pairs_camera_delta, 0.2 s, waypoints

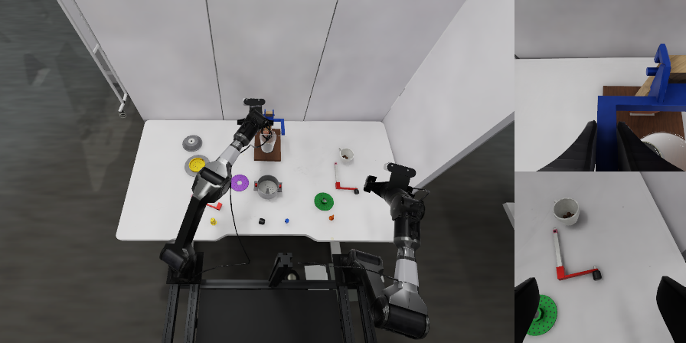R 419 40 876, 16 -26 95, 96 28 -8, 89. L -8 -204 1112, -1 -14 99, 100 2 1, 14. Camera 1043, 1 -47 -88

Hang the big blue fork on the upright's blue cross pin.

R: position x=+0 y=+0 z=+0 grip=+1 | L: position x=-3 y=+7 z=+12 rotation rx=-0.5 ry=-0.4 rz=+0.0 grip=-14
